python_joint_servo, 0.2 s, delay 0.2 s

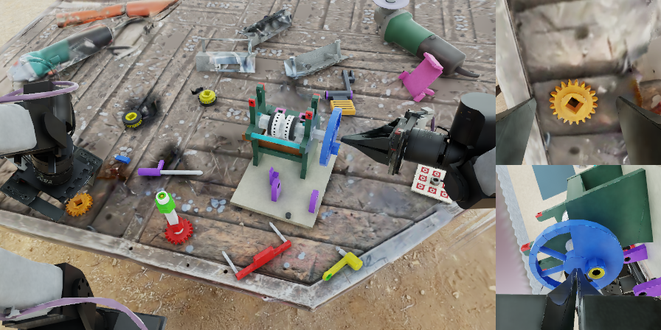R joints 9 117 38 67 -58 100, 347 -78 102, 37 92 -11, -37 3 -93, 0. L joints 19 81 37 -27 -26 -53, 225 429 22, 14 51 -85, 97 -24 2, 82. Camera -82 1 558, 61 15 -78, 15 -99 -8
right.servo_j([0.158, 2.050, 0.667, 1.165, -1.021, 1.742])
right.gripper.move(0.000)
left.servo_j([0.336, 1.405, 0.641, -0.463, -0.450, -0.925])
left.gripper.move(0.082)

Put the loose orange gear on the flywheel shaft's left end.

left.servo_j([0.335, 1.429, 0.643, -0.467, -0.444, -0.919])
left.gripper.move(0.083)
